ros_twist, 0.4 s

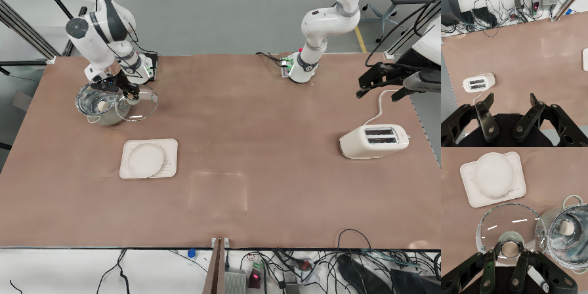R 297 -432 210, 0 -1 -100, -15 -99 1, 46. L 533 448 515, 3 1 -100, -13 -99 -1, 84. Camera 827 29 935, -34 -2 -94, 0 100 -2

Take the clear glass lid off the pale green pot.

right_twist: {linear: {x: 0.012, y: 0.047, z: -0.103}, angular: {x: 0.00, y: 0.00, z: 0.00}}
right_gripper: {position: 0.006}
left_twist: {linear: {x: 0.000, y: 0.000, z: 0.000}, angular: {x: 0.00, y: 0.00, z: 0.00}}
left_gripper: {position: 0.084}
